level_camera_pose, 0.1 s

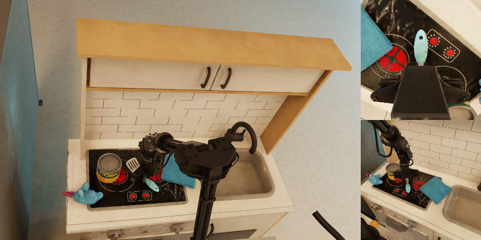R 95 845 502, 2 100 -4, -68 -1 -73, 12. Camera 879, 18 75 64, 97 -23 0
R524711376502600496432499427012

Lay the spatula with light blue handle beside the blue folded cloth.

R523714376501600499430500428000
